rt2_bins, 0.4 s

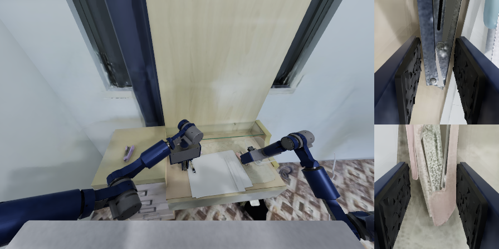R 526 -339 24, 36 10 -93, 27 -96 0, 30. L 491 11 16, 0 0 -100, 31 -95 0, 22. Base. Camera 117 0 657, 75 0 -66, 0 -100 0

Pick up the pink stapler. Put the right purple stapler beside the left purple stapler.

0 117 127 151 128 130 129 199 128 130 153 130 128 128 224 128 128 128
